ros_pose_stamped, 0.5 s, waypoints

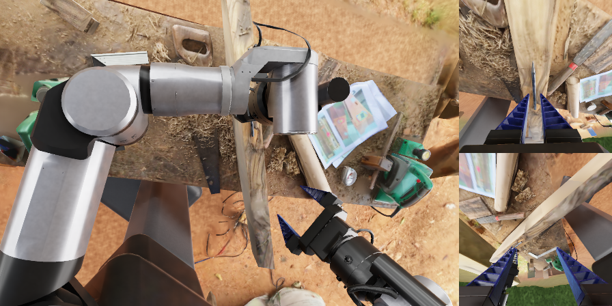R 322 -95 279, -5 28 -96, -98 -17 0, 87. L 405 98 156, -12 -17 -98, 82 -57 0, 25. Camera 343 301 811, -7 -34 -94, 72 -67 19
right_pose: {position: {x: 0.3217, y: -0.0953, z: 0.2795}, orientation: {x: -0.759, y: 0.636, z: 0.107, w: 0.091}}
right_gripper: {position: 0.0865}
left_pose: {position: {x: 0.4053, y: 0.0982, z: 0.1564}, orientation: {x: 0.882, y: 0.460, z: -0.092, w: 0.050}}
left_gripper: {position: 0.0250}

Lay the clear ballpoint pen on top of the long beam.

right_pose: {position: {x: 0.3215, y: -0.0953, z: 0.2793}, orientation: {x: -0.759, y: 0.636, z: 0.107, w: 0.091}}
right_gripper: {position: 0.0874}
left_pose: {position: {x: 0.3989, y: 0.0894, z: 0.2188}, orientation: {x: 0.883, y: 0.458, z: -0.090, w: 0.047}}
left_gripper: {position: 0.0702}
